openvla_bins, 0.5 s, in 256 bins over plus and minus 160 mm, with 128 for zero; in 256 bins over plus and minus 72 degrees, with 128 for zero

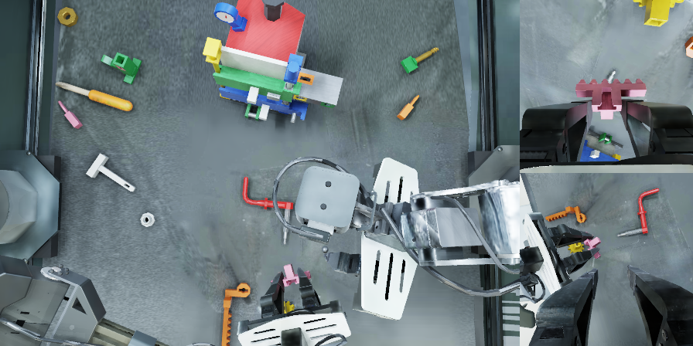R 88 82 456, -40 22 89, 25 -91 34, 29. L 50 167 606, 5 -44 90, -93 29 20, 24. Camera 719, -1 -8 -100

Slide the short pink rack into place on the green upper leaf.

49 132 132 115 112 156 126 88 107 105 183 116 173 0
